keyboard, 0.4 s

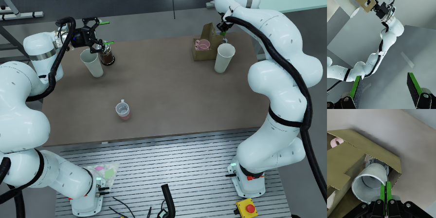R 295 982 858, -9 99 -6, 80 11 59, 4. L -237 774 688, 98 -1 19, -14 -67 73, 76. Camera 1131, -2 92 40, 100 2 0

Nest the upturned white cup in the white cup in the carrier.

R> f24 s2 x4 L> x1
